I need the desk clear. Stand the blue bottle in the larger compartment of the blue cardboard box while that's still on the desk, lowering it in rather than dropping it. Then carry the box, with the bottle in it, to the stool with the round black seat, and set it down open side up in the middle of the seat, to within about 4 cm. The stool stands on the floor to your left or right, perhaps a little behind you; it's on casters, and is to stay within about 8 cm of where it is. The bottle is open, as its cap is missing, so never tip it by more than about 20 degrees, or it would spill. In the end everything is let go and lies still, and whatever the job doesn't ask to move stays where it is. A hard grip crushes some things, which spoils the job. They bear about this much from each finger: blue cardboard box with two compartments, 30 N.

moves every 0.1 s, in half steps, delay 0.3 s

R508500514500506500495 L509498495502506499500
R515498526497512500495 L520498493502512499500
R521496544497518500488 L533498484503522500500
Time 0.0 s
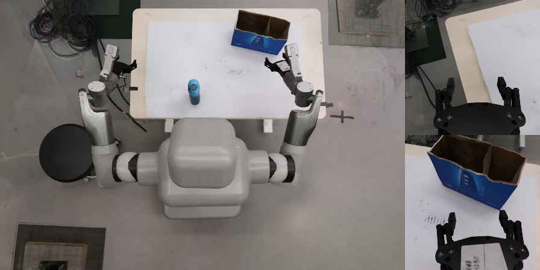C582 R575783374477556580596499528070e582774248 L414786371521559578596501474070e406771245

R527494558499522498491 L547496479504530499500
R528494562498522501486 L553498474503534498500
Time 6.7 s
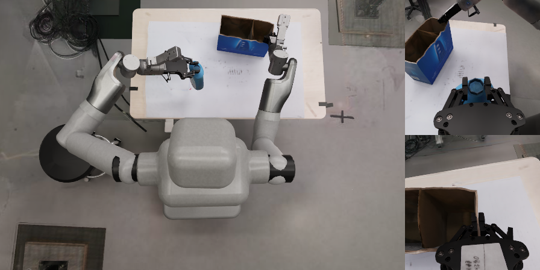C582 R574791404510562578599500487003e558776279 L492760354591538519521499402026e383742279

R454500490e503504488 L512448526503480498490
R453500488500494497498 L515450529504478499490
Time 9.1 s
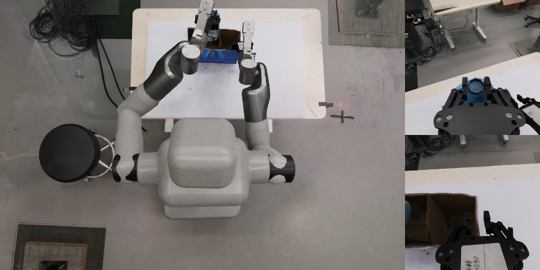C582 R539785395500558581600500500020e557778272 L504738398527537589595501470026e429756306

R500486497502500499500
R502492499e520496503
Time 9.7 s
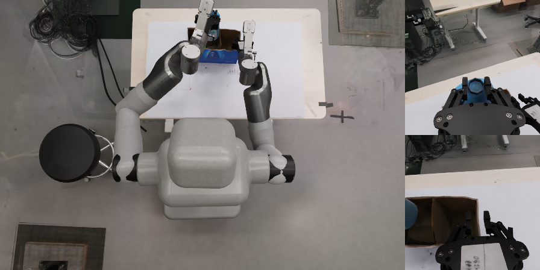C582 R539781395500556583600500500020e561778273 L504738399527537589595501470026e427755307

hold
hold
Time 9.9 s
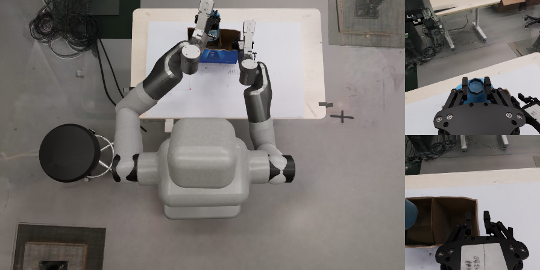C582 R539781395500556583600500500020e562778273 L504738398527537589595501470026e427755307

hold
hold
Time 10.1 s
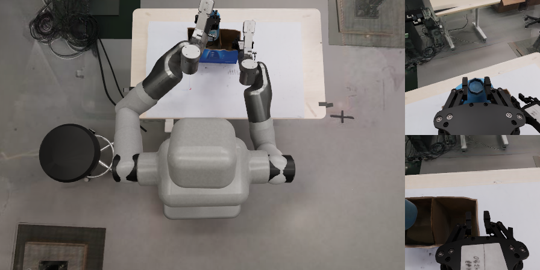C582 R539781395500556583600500500020e562778273 L504738398527537589595501470026e427754307

R514500495502498499500 L490516503
R528498491 L481530505
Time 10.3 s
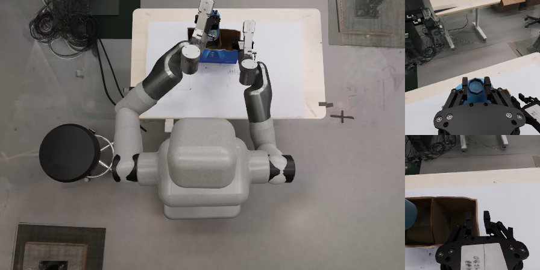C582 R539781395500556583600500500020e562778274 L504738398527537589595501470026e427754307

R548500483500496500507 L484550502
R554500478500492500507e575488473 L496562498
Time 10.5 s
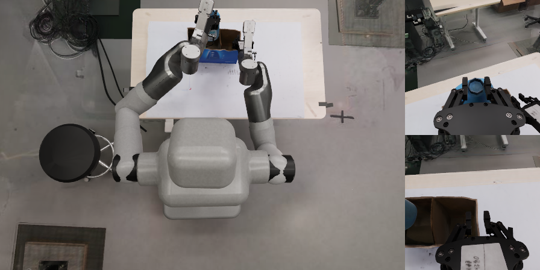C582 R539781395500556583600500500020e563777273 L503738399527537589595501470026e426755307

R564500476502492499509e585482470 L502572496
R566500477502494499505 L499576498
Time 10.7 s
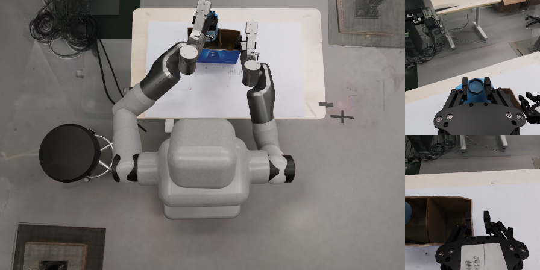C582 R542781394499556583600500502021e567777272 L501742399527537589596501471026e424755305

R563500477499494498507 L499576498
R561500478499494498505 L499576498
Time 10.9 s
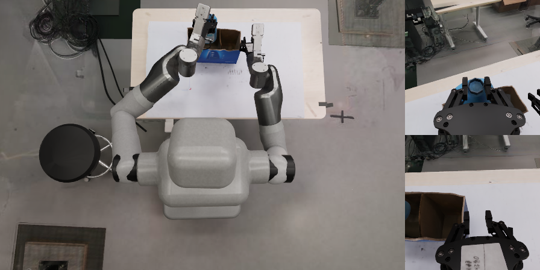C582 R548780392496555583600500505027e574776269 L501748399527537589596500470026e422757303

R561498478502494499507e576462464 L500574497
R561500478502492499505e578456460 L500574497e499522473
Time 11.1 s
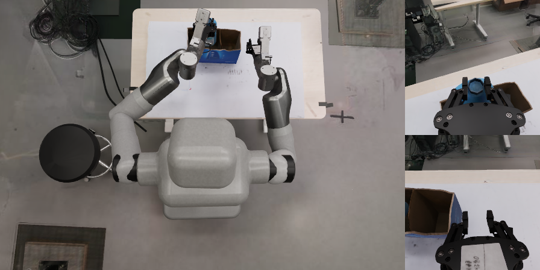C582 R554780390494555583600500507031e581774266 L501755399527537589596500470026e421758301

R559502478499492496506 L500574497e502524473
R551502481 L502576496
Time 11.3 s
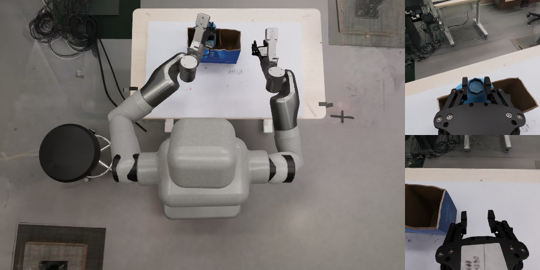C582 R559780388492555583600501510035e587771263 L501762399527537589596501470026e419760299

R529502488 L502564496
R508504494e518486491 L500558497
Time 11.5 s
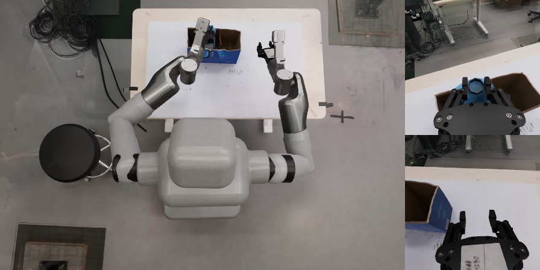C582 R565779386489554583599500513039e594767259 L501769400527537589596501470026e419762296

R498502497e515488496 L499542498
R500504497 L500534497
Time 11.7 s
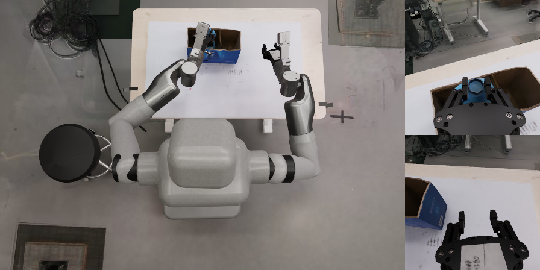C582 R570779385489554583599499514041e598765257 L501775399527537589596501471026e419763295

L502516499500502500516
L502506499500502500516
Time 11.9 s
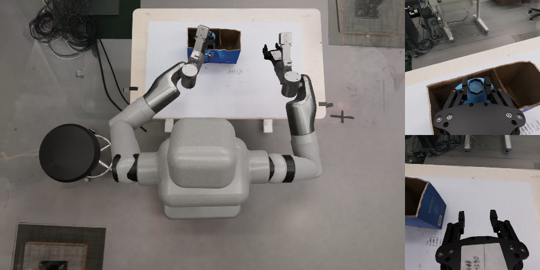C582 R570779384489554583599500514041e599764256 L501780399527537589596501471026e419764293

L500500500500500500512
hold
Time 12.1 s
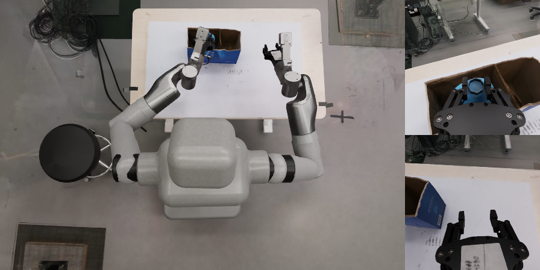C582 R570779384489554583599499514041e600763256 L501783399527537589596501470028e419764293

hold
hold
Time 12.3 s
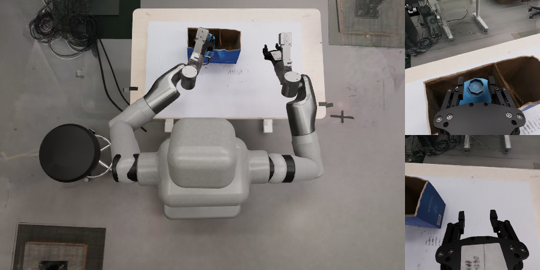C582 R570779384489555583599499514041e600763256 L501784399528537589595501470040e419764293

hold
L499484498
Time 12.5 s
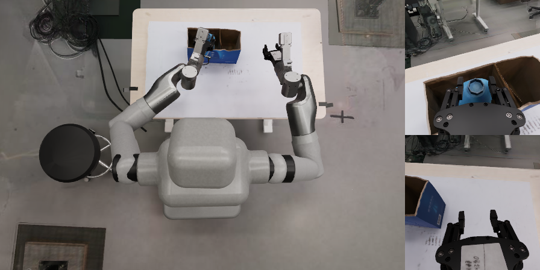C582 R570780384489555583599499514041e600763256 L501783399528537589595501470041e419764293

L496464498498498501500
L478468497491488502495
L461480495486480501495e522514493
Re512490499 L454494493483476501490e530518487
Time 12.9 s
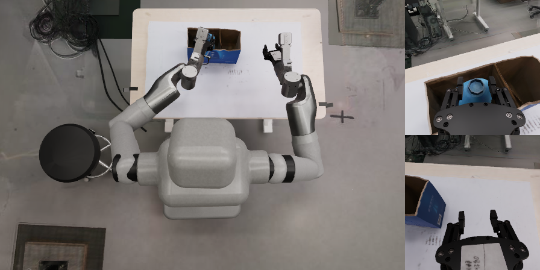C582 R570780384489555583599499514041e600763256 L501782399527538588596501470041e419764293

Re514488499 L455504491480476500492
L475502494487486500495
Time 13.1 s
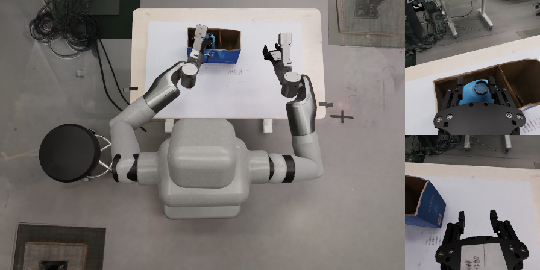C582 R570780384489555583599499514041e600763256 L497779399521542588597502476038e421765293

L479500496492490499493
L472506494490488500494
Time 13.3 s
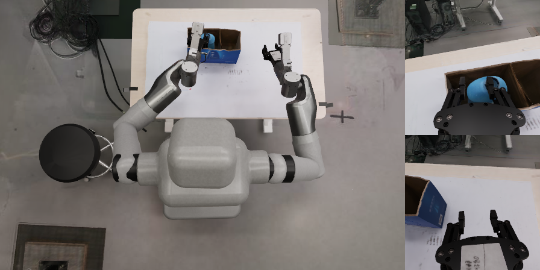C582 R570780384489555583599500514041e601762256 L492780398513548587599501485032e423766292

L474504495490486500500
L484502495492490499500
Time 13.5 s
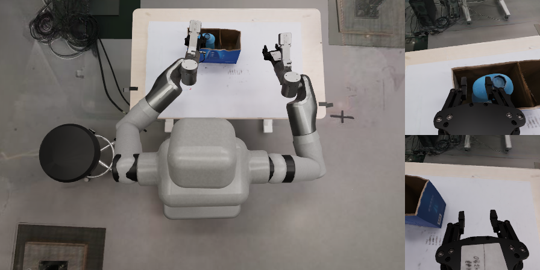C582 R570780384489555583599499514041e601762256 L489780397509552585599501490029e425767292

L488502497493492498494
L488504497494492499494e523510490
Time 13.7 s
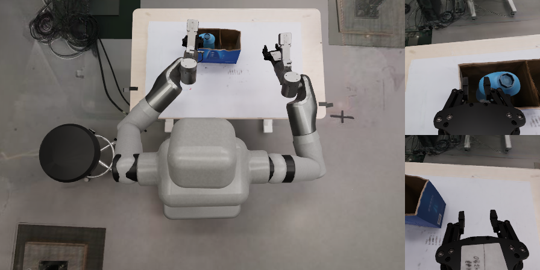C582 R570780384489555583599499514041e601762256 L486780397504555584600501494025e427767292

Re510490500 L488504497494494499500e525512490
Re512490499 L489506496493494498500
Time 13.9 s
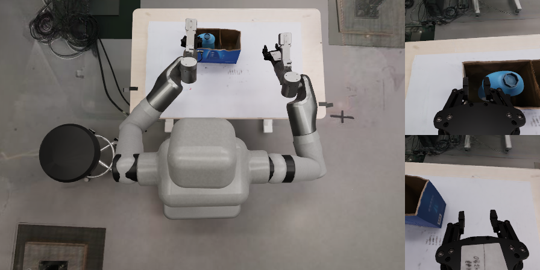C582 R570780384489555583599499514041e601762256 L484780397501557582600501498023e428768291

L486502498494494499500
L490502497494494499500
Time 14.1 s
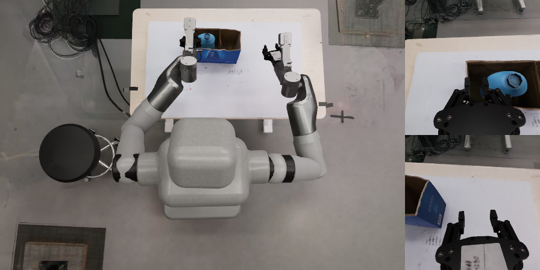C582 R570780384489555583599499514041e602761256 L483781396499558581600501500019e430769291

L493502498
hold
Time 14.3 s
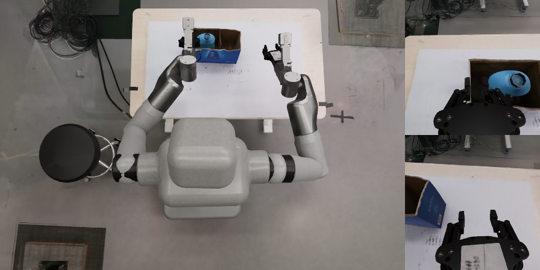C582 R570780384489555583599499514041e603760256 L481781396498560580600501503019e432770290

hold
hold
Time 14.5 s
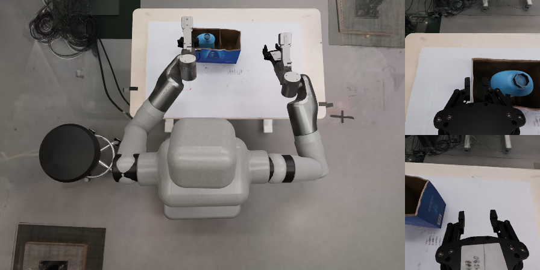C582 R570780384489555583599499514041e603760256 L480781396496561579600501505019e433770290

hold
L499520506
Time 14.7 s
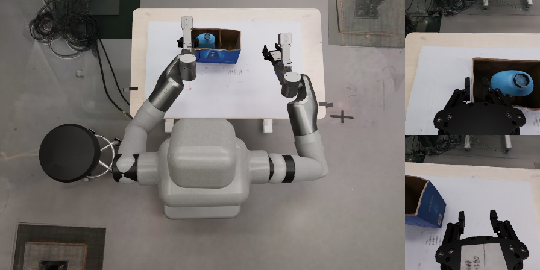C582 R570780384489555583599499514041e603760256 L480781396496561579600501505019e433770290

L497540510500502500500
L491554512498504501500
